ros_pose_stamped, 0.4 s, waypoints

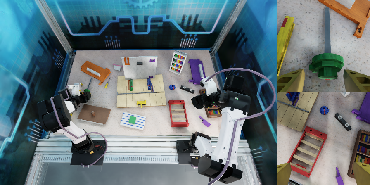R 199 -305 253, 53 24 -81, 41 -91 0, 74. L 345 383 27, 77 -19 -61, -3 -97 26, 47. Camera -152 -7 942, 48 2 -88, 0 -100 -2
right_pose: {position: {x: 0.1994, y: -0.3052, z: 0.2535}, orientation: {x: -0.931, y: -0.202, z: -0.298, w: 0.066}}
right_gripper: {position: 0.0736}
left_pose: {position: {x: 0.3448, y: 0.3830, z: 0.0267}, orientation: {x: 0.896, y: 0.042, z: 0.425, w: 0.124}}
left_gripper: {position: 0.0468}

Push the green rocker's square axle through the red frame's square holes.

right_pose: {position: {x: 0.1996, y: -0.3052, z: 0.2535}, orientation: {x: -0.931, y: -0.202, z: -0.298, w: 0.065}}
right_gripper: {position: 0.0746}
left_pose: {position: {x: 0.3452, y: 0.3793, z: 0.0294}, orientation: {x: 0.891, y: 0.035, z: 0.432, w: 0.131}}
left_gripper: {position: 0.0480}
